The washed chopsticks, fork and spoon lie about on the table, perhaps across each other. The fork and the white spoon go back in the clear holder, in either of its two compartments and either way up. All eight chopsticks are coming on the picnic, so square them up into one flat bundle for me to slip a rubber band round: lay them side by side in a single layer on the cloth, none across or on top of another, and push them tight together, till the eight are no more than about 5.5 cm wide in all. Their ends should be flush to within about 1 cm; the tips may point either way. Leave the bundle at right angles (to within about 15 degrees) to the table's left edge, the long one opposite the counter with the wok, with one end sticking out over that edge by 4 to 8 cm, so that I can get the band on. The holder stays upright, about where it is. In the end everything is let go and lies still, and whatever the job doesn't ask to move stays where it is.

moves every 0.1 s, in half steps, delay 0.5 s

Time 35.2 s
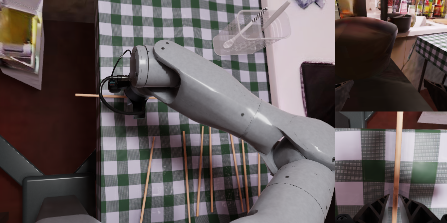C570 R545710296501600500494500600013e607624255 L404670270531530590595497468083e421614153

hold
R503498501500496500500e501496502
R512502496504484495500e506490499
R525506487507468492500e515482494
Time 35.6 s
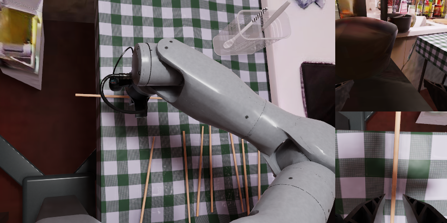C570 R544707295500600500493500600019e607623254 L404670270531530590595497468083e421614153

R531508472509452491500e523472488
R538508461509440488500e530464484
R541508446508432489500e532460479
R539506429502428490500e535456472
R536502415495428491500e533456469
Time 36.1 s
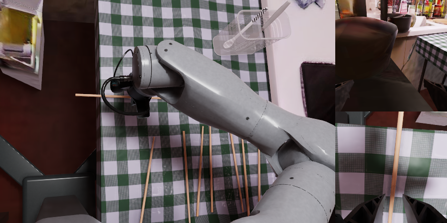C570 R546708294502600503481497598019e609621253 L404670270531530590595497468083e421614153

R529500403493428495500e531458465
R525496394490432498500e531458461
R518492390487440500500e527462461
R511486399486448503500e521468464
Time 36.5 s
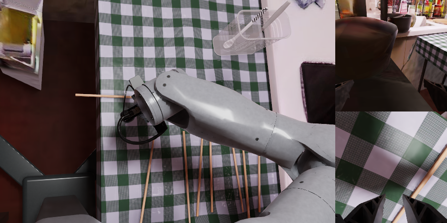C570 R553710284506599511437495578019e615614249 L404670270531530590595497468083e421614153

R506486413488458502500e517474468
R503488435490470503500e512482475
R502492458492482502500e508488485
R503496485498494501500e502494492
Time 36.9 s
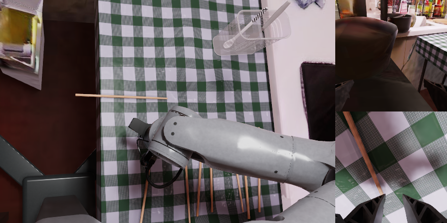C570 R558709263503600507407500538019e620607243 L404670270531530590595497468083e421614153

hold
hold
hold
hold
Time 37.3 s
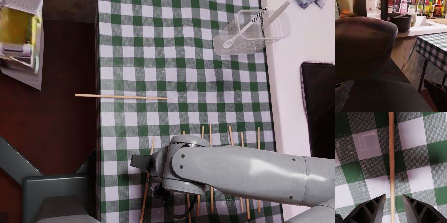C570 R558707250500600500401500515019e623603238 L404670270531530590595497468083e421614153

R499512498
R500522500
R500528500499496498500
R499522498
